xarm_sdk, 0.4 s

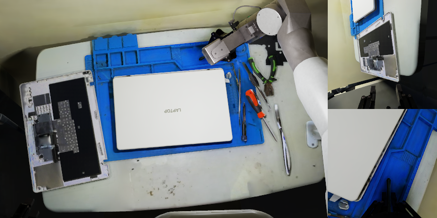R 546 -148 17, 5 49 -87, 88 40 28, 8. L 180 342 83, 78 -30 -54, -56 3 -83, 39. Camera 99 38 1147, 26 -3 -97, -12 -99 0
right.set_servo_cartesian([545.7, -147.9, 17.2, 162.4, -24.2, 121.8])
right.set_gripper_position(99)
left.set_servo_cartesian([180.1, 341.7, 82.7, -123.3, -8.5, -105.4])
left.set_gripper_position(477)

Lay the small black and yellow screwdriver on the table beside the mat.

right.set_servo_cartesian([544.4, -148.2, 23.2, 162.6, -24.2, 121.7])
right.set_gripper_position(0)
left.set_servo_cartesian([180.0, 341.6, 82.6, -123.3, -8.5, -105.4])
left.set_gripper_position(481)
